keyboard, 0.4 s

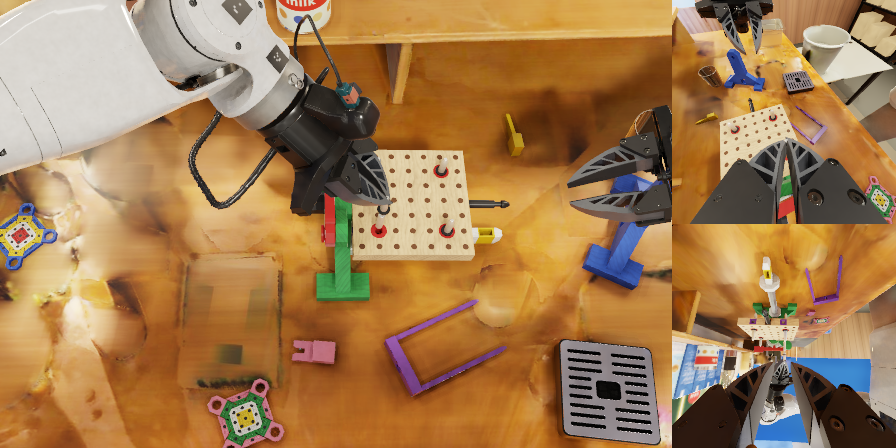R 258 559 296, -89 45 0, 0 2 -100, 21. L 47 572 292, 63 74 -23, -33 -2 -95, 7. Camera 784, 0 91 42, 100 0 0

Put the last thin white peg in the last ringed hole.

L> f8 x5
